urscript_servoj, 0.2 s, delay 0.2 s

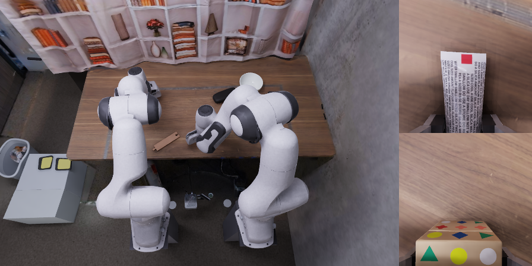R joints 13 25 13 -142 -23 166 67, 397 -21 40, 0 1 -100, 42 -91 0, 56. L joints -1 49 7 -97 -10 146 37, 658 317 15, 0 0 -100, 34 -94 0, 30. Camera -190 27 1239, 46 -2 -89, -3 -100 1
servoj([0.2190, 0.4430, 0.2267, -2.4805, -0.3944, 2.8972, 1.1623]) # right
rq_move(72) # right
servoj([-0.0194, 0.8565, 0.1240, -1.6980, -0.1673, 2.5454, 0.6445]) # left
rq_move(158) # left

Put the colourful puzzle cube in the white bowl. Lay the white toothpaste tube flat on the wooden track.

servoj([0.2114, 0.4320, 0.2351, -2.4891, -0.3874, 2.8913, 1.1562]) # right
rq_move(88) # right
servoj([-0.0200, 0.8485, 0.1245, -1.7080, -0.1662, 2.5465, 0.6448]) # left
rq_move(171) # left
